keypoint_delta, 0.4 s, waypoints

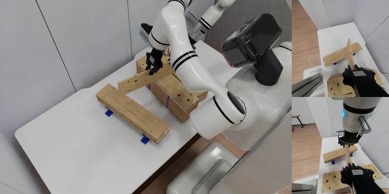R 108 742 700, -62 70 -35, -49 0 87, 8. L 16 730 640, -31 94 -17, -49 0 87, 23. Camera 1032, 0 82 57, 100 0 0

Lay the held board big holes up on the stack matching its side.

R560545528458465514477474503 L432473421519497571499512555
